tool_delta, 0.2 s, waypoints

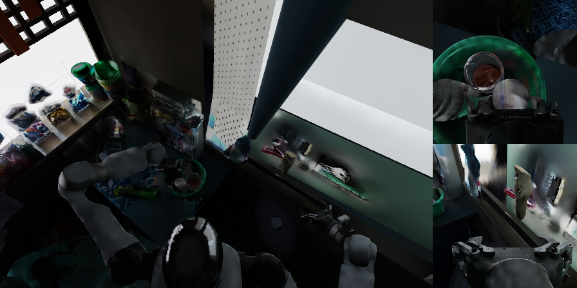R 432 1081 367, -28 58 76, 94 0 35, 102. L -178 1265 539, 32 94 -10, -30 0 -96, 70. Camera 1375, 2 85 53, 100 -2 0

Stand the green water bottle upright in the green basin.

L504500489500500500503
